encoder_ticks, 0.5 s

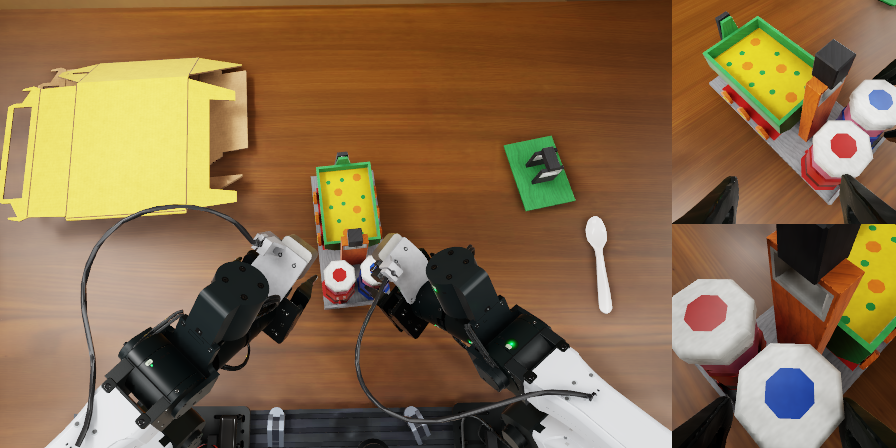R joints 38 56 24 -10 -9 -9, 209 -48 113, 47 57 -67, 77 -64 0, 52. L joints -41 45 33 -28 -4 -2, 205 76 176, 60 -48 -64, -63 -78 -2, 52. Camera 28 21 917, 31 0 -95, -1 -100 0
2478,2681,2319,1932,1948,1948,52,1581,2560,2425,1729,2007,2029,52

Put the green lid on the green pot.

2296,2646,2435,1741,1873,1870,51,1581,2560,2425,1729,2007,2029,51
